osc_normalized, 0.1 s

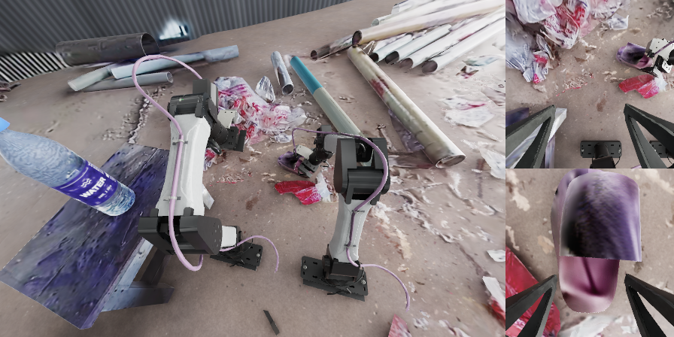R 426 -52 33, 17 38 -91, 93 -37 2, 89. L 275 220 304, 45 1 -89, 1 -100 -1, 90. Camera -93 -7 707, 56 24 -80, 24 -96 -12

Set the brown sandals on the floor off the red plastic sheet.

[-0.003, 0.001, -0.003, 0.000, 0.000, 0.000, -1.00, 0.000, 0.000, 0.000, 0.000, 0.000, 0.000, -1.00]
